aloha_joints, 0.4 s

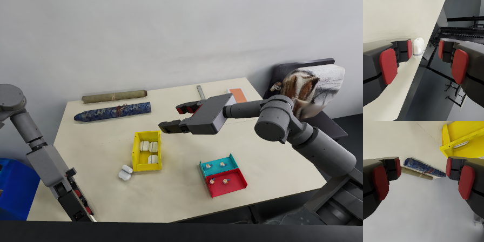R joints 143 -90 37 82 41 -59 2, 675 59 887, 45 68 -58, -84 55 -1, 106. L joints -121 -59 116 -84 -84 120 12, 286 340 783, -55 -46 -70, -54 -44 72, 76. Torso joints 513. Base. Camera 138 0 1455, 67 2 -74, 2 -100 -1
[-2.113, -1.030, 2.028, -1.464, -1.465, 2.092, 0.214, 0.72, 2.492, -1.575, 0.654, 1.432, 0.712, -1.027, 0.034, 1.00, 0.513, 0.000, 0.000, 0.000]

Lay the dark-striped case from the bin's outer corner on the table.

[-2.145, -1.037, 2.031, -1.412, -1.461, 2.105, 0.243, 1.00, 2.492, -1.575, 0.654, 1.432, 0.712, -1.027, 0.034, 1.00, 0.513, 0.000, 0.000, 0.000]
